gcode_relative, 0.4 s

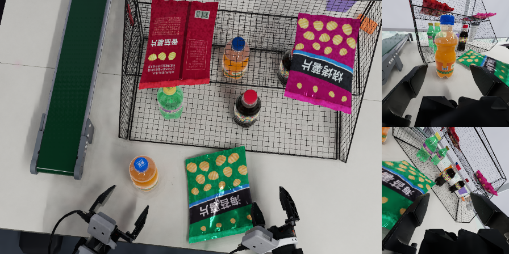R 289 -110 119, 87 48 -11, 38 -50 78, 78. L 220 175 76, 96 -29 -6, -29 -96 2, 81. Camera 31 -13 1328, 29 8 -95, 26 -97 0

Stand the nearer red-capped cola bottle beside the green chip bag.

T1 G91 G1 X33.6 Y14.6 Z2.4 A13.4 B7.4 C-4.1 S79.3
T2 G91 G1 X-0.1 Y-0.1 Z-0.4 A0.0 B0.0 C0.0 S81.3
